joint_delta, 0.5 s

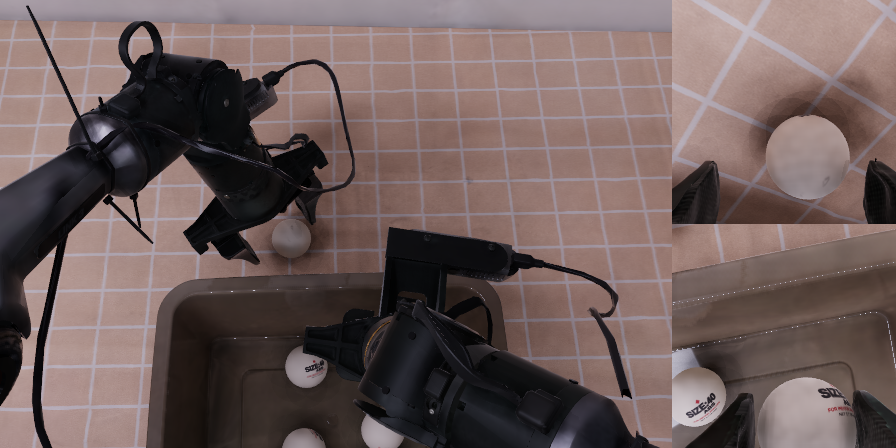R joints 56 95 -63 -18 53 71, 240 -52 108, 28 1 -96, -10 -99 -4, 38. L joints -25 123 -93 -18 61 -54, 368 57 48, -6 -24 -97, 59 -79 15, 62. Camera 91 -8 709, 40 1 -92, 3 -100 0

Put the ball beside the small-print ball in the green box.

R537572592373358636496 L491519513497454509489
